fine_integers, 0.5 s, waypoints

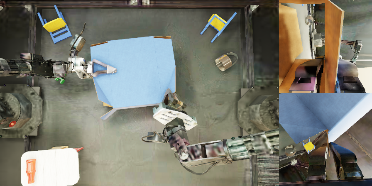R 61 -98 159, 80 14 -58, 28 76 59, 3. L 134 87 143, 2 -100 0, 1 0 100, 3. Camera -11 -10 848, 10 1 -99, 1 -100 -1
6077,-9793,15918,6866,21308,5429,310,13403,8655,14309,15721,243,137,255

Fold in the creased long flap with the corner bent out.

6190,-9873,15051,7947,22294,7190,36,13403,8655,14309,15702,148,116,0
